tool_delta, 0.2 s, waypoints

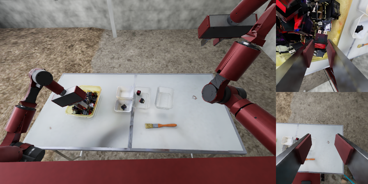R 301 318 523, -1 85 53, 100 0 1, 46. L -340 657 418, 38 92 1, 92 -38 6, 25. Base. Head 0 50. Camera 748, -2 78 62, 100 2 0

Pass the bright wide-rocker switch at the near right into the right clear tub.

R500500500500500500499 L500514474500499496488 B500500500
